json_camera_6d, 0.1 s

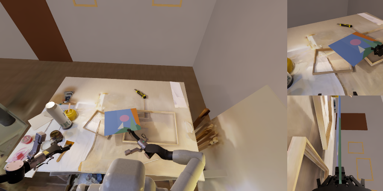R -127 294 1095, -71 -49 51, -3 -70 -71, 4. L -497 302 826, 33 -18 93, 91 33 -26, 71. Camera 1093, 2 -66 -75
{"right": {"position": [-0.127, 0.294, 1.095], "rotation": [-0.704, 0.518, -0.486, -0.028, -0.704, -0.710], "gripper": 0.004}, "left": {"position": [-0.497, 0.302, 0.826], "rotation": [0.258, -0.927, -0.272, 0.909, 0.328, -0.255], "gripper": 0.071}}

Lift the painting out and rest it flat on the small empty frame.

{"right": {"position": [-0.165, 0.292, 1.091], "rotation": [-0.679, 0.537, -0.501, -0.021, -0.696, -0.717], "gripper": 0.000}, "left": {"position": [-0.497, 0.302, 0.826], "rotation": [0.258, -0.927, -0.272, 0.909, 0.328, -0.255], "gripper": 0.071}}
